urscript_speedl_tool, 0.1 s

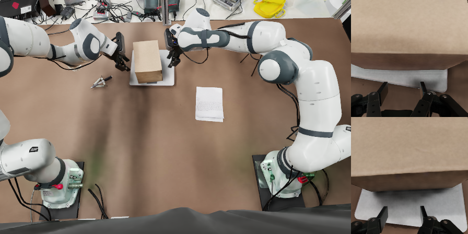R -30 965 748, -45 89 -8, -12 3 99, 61. L -267 962 724, 45 89 6, 16 -2 -99, 63. Camera 1039, 0 92 39, 100 -1 0

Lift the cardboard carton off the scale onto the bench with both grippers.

speedl(in_tool([-0.002, 0.000, -0.004, 0.00, 0.00, 0.00]), a=5) # right
rq_move(79) # right
speedl(in_tool([0.000, 0.004, -0.002, 0.02, 0.01, -0.02]), a=5) # left
rq_move(70) # left
